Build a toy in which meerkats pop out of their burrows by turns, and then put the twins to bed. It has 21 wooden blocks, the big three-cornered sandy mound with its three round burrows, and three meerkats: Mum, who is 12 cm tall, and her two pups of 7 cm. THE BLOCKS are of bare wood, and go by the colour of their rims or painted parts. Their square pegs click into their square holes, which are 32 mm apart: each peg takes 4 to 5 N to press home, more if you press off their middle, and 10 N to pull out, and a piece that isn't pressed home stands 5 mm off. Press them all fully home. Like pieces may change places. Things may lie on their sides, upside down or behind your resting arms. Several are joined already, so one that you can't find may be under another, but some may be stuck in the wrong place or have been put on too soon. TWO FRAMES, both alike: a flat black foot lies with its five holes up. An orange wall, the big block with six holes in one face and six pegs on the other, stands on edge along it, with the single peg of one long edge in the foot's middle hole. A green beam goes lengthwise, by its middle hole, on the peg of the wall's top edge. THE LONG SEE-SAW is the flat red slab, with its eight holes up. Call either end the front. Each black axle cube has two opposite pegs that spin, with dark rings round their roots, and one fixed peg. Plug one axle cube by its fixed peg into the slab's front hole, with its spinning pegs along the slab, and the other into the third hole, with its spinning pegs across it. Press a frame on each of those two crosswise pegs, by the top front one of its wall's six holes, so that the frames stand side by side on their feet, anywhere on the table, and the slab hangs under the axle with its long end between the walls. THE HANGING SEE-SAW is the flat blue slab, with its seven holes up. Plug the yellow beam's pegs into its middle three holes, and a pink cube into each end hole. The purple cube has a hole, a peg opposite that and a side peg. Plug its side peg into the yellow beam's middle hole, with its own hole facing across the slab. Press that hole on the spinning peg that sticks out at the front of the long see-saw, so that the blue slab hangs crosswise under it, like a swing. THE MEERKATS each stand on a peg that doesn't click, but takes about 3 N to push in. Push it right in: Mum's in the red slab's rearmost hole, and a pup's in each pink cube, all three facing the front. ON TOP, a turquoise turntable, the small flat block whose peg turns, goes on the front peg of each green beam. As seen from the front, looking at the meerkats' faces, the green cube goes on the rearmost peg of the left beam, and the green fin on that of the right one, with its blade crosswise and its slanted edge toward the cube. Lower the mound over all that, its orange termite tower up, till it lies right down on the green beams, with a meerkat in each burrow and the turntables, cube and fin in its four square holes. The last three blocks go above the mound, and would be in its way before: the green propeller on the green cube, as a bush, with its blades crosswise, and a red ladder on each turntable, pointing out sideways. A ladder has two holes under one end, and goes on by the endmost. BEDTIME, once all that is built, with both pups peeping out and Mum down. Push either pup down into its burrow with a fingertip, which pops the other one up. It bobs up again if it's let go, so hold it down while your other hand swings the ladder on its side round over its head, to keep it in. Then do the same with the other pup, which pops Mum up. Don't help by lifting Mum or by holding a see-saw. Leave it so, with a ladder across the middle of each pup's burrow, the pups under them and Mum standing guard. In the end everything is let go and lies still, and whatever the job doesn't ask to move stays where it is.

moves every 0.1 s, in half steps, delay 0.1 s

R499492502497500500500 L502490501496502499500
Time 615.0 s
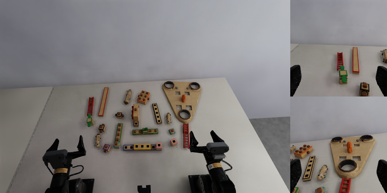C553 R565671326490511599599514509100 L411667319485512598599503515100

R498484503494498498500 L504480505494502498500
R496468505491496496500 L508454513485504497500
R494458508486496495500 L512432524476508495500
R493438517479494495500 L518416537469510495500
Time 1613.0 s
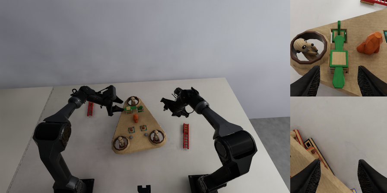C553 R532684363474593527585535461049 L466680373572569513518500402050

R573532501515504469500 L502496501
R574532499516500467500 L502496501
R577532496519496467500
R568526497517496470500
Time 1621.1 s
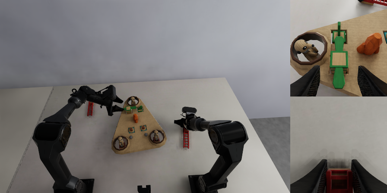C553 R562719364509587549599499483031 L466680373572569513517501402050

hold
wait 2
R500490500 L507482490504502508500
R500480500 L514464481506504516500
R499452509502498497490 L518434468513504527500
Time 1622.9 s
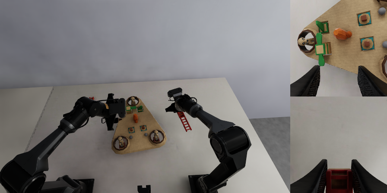C553 R545691376503588547595482526031 L468659346531586540503541409050

R443464501497466498490 L486512468527508517500
R436460496496462499490 L488512465531512515500
R446468496498470499490 L493510473526512511500
R443464494497468500490 L494508474527514510500
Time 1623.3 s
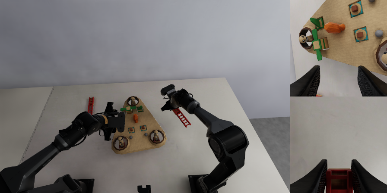C553 R536684376496590544588482545031 L466661339526583550492554416050

R437460492497464500490 L496508468531518508500
R450466494500470500490 L498506476525516506500
R444464489500466503490 L499506474528520505500
R437460484500462503490 L503506468531524505500
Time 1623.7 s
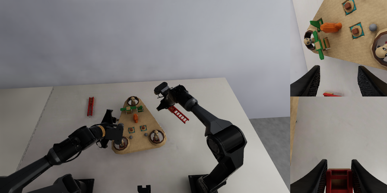C553 R529679375489590541579483559031 L465662334527577558483563424050

R449466488500470503490 L503506475525520503500
R446464483500466503490 L507508473524522500500
R441460480500462503490 L510510465527528500500
R453468486502470504490 L510508473520522500500
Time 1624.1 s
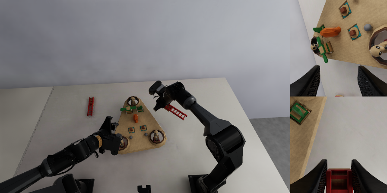C553 R521674373481591538568485571031 L464663328532569564474572436050

R448466480502468504490 L511510468521526498500
R444466475501464506490 L515514459524530498500
R437470464501454506490 L517520448525538496500
R433476459501452506490 L517522446524538498500
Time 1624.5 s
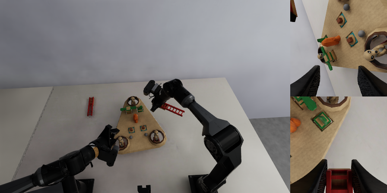C553 R512668369471590532551486585031 L466665321544560567465580452050

R437494454499452504490 L517520453520534497500
R440508450498452503490 L515518459517530497500
R445526446495452504490 L510512475511520498500
R449538441492452504490 L508508486506512499500
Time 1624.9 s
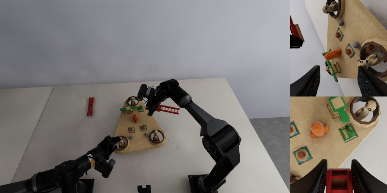C553 R503667362462590521526489596031 L467668314556552564459585467050

R455550436490454503490 L506504495503506500500
R459552436490456503490 L505504496
R471538452493468503490 L505504496
R475532462495474504490 L504504495
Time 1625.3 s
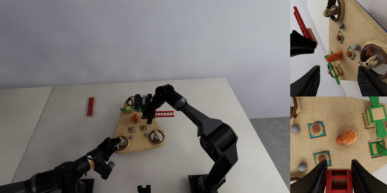C553 R496675352458590505500495600031 L468668313558551563458586470050

R479528468496478505490 L504506495
R481528469496480505490 L502506497
R481526474496484505490 L501506498
R483518483499490504490 L501506498
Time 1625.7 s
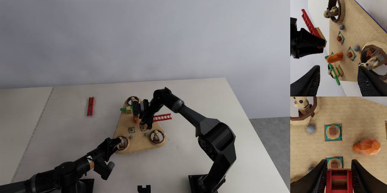C553 R494680346457590495487499599031 L468668313559551563459586470050

R487518493502494504490 L501506498
R491518499 L501506498
R493520503 L501506498
R493518503 L501506498
